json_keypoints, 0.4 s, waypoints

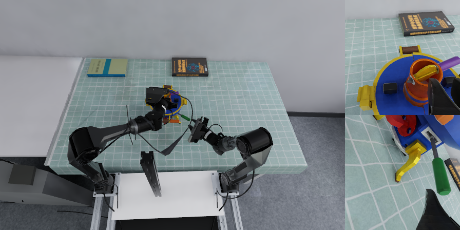R 281 -131 104, 77 52 -36, 59 -38 71, 32. L 347 14 249, 86 -16 -49, -17 -98 1, 18. Camera -194 -8 968, 52 -2 -85, -1 -100 2
{"right": {"points": [188.4, -194.0, 147.1, 265.6, -121.2, 85.3, 296.5, -141.1, 122.7]}, "left": {"points": [243.5, 32.5, 307.4, 343.4, -5.0, 249.4, 349.9, 32.1, 248.9]}}

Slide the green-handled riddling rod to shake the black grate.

{"right": {"points": [205.2, -181.4, 143.9, 282.7, -106.8, 84.4, 313.6, -127.5, 122.6]}, "left": {"points": [243.6, 32.5, 307.4, 343.6, -4.5, 249.3, 349.9, 31.6, 248.8]}}
